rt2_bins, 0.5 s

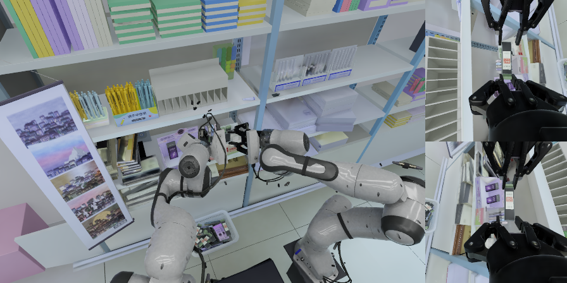R 439 -102 208, 75 53 -40, 52 -9 85, 49. L 449 8 222, 74 -46 -49, -51 9 -85, 29. Camera -306 287 1011, 66 -27 -70, -38 -93 0

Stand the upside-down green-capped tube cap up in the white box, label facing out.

0 128 128 128 128 128 128 115 128 129 129 128 127 128 254
